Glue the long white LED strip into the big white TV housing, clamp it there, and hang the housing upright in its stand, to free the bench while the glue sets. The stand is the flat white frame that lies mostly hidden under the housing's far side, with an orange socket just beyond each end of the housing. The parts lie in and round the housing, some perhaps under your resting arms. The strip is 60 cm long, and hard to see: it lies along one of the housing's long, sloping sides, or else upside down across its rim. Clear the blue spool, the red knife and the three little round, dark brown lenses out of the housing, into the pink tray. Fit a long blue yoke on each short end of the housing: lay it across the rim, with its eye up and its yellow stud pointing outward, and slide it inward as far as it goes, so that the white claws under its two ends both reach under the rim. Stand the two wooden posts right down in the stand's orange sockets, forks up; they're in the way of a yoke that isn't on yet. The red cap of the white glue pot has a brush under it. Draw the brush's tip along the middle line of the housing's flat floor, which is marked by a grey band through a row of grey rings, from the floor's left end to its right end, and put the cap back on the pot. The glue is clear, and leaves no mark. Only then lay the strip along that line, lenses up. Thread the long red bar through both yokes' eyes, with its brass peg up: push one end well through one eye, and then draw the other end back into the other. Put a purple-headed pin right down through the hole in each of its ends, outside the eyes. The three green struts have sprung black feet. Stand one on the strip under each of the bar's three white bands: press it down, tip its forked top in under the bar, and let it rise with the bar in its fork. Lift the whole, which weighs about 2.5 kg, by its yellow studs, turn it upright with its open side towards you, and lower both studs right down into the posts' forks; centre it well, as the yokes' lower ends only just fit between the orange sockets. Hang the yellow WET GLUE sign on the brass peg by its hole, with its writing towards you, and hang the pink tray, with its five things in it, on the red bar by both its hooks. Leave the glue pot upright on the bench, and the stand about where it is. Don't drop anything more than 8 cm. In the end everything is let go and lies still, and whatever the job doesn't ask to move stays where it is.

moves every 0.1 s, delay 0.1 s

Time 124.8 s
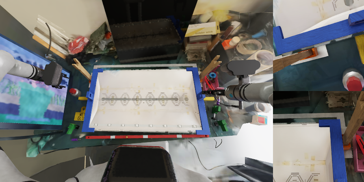C570 R583639296501594534600500497053e610587232 L384647321496597523465520409050e388568249

L488507495494521514500
L491505496495518512500
L493504497496513509500
L495503499497509506500e502505502
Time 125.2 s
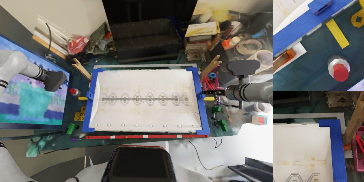C570 R583639296501594534600500497053e610587232 L379650319482597518436503423050e390568252

L498501499499505503500e501505501
L500501498
L500501498
hold
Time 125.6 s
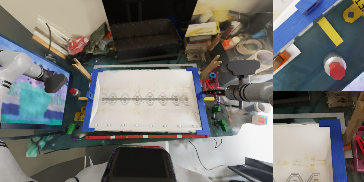C570 R583639296501594534600500497053e610587232 L378650319481596518433500426050e390569252

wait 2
L504512496
L508525493
L510536489
L510538489
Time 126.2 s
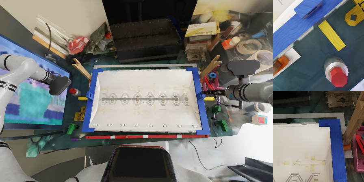C570 R583639296501594534600500497053e610587232 L381658317480596518433500426050e390573251

L505535494
L501531498
L498525501
L498522502
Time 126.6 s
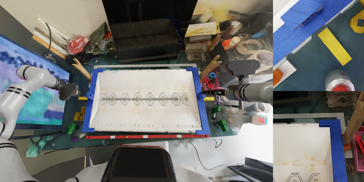C570 R583639296501594534600500497053e610587232 L381670316481596518433500426050e391578250

L498512502500500500460
L501503501500500500460
L501499501500500501462
L500500500500500501470
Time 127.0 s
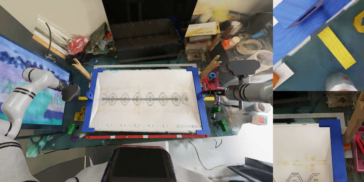C570 R583639296501594534600500497053e610587232 L381674316480596518433500426032e392581251

L500500500500500500470
L500500499500500500470
hold
hold
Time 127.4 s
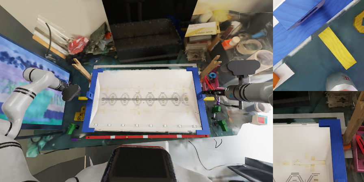C570 R583639296501594534600500497053e610587232 L381674316480596518433500426032e392581251

hold
hold
R511496493 L499487500
R522491486 L499474500
R536487477 L499467501
